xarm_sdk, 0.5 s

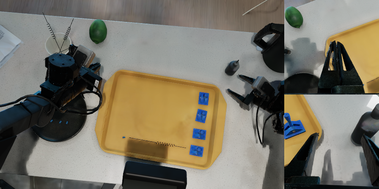R 515 -237 66, 48 79 -38, 86 -50 5, 59. L 435 200 260, 71 -33 -62, -37 -93 6, 1. Camera 144 24 1118, 26 4 -96, 17 -99 0
right.set_servo_cartesian([514.8, -237.4, 65.7, 172.4, -67.5, 66.8])
right.set_gripper_position(496)
left.set_servo_cartesian([434.6, 200.1, 259.6, 174.6, -51.4, -17.8])
left.set_gripper_position(10)

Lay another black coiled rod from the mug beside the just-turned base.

right.set_servo_cartesian([554.1, -262.4, 49.8, 178.9, -79.9, 55.0])
right.set_gripper_position(502)
left.set_servo_cartesian([388.1, 58.2, 215.4, 187.0, -37.1, -53.5])
left.set_gripper_position(0)
